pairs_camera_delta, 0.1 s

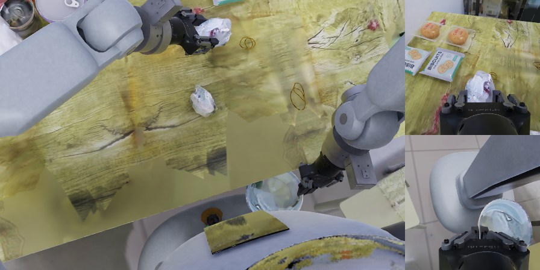R 213 128 1057, -23 52 82, -96 -1 -26, 4. L 22 -212 1000, 57 -16 81, 49 85 -18, 45. Camera 1003, 0 -19 -98

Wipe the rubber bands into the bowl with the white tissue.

R: position x=+0 y=+0 z=+0 grip=-4 | L: position x=+10 y=-16 z=+5 rotation rx=+0.2 ry=+0.1 rz=+4.7 grip=-5
